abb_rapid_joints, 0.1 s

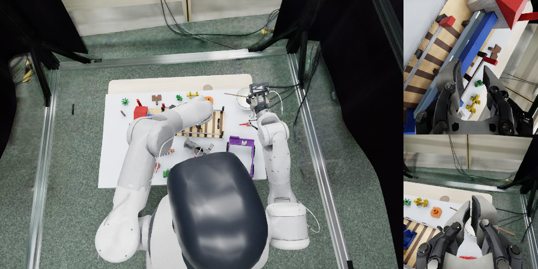R joints -81 -70 88 -119 -71 1 51, 556 -232 256, 96 17 -24, 17 -98 1, 0. L joints -15 -106 61 -64 154 -15 66, 507 138 112, 26 59 -77, 68 45 58, 29. Camera 9 16 1235, 33 -2 -94, -5 -100 0
T_ROB_R: MoveAbsJ [-81.2,-70.3,87.9,-118.5,-70.5,1.0,51.4], vmax, fine, tool0;
T_ROB_R: g_MoveTo 0.0;
T_ROB_L: MoveAbsJ [-15.1,-106.0,61.1,-64.0,153.9,-14.5,65.8], vmax, fine, tool0;
T_ROB_L: g_MoveTo 28.8;

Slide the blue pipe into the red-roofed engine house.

T_ROB_R: MoveAbsJ [-80.6,-70.4,86.4,-118.6,-70.8,1.2,54.0], vmax, fine, tool0;
T_ROB_L: MoveAbsJ [-17.4,-103.1,59.3,-68.8,151.5,-22.9,62.4], vmax, fine, tool0;
T_ROB_L: g_MoveTo 27.8;
